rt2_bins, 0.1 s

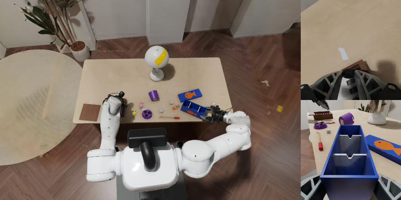R 387 -401 48, 46 78 -43, 86 -51 0, 60. L 518 180 71, 61 -11 -79, -51 -81 -28, 18. Camera -133 0 1251, 47 -3 -88, -6 -100 0

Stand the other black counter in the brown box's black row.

0 128 128 128 128 128 128 110 127 130 125 119 128 140 243
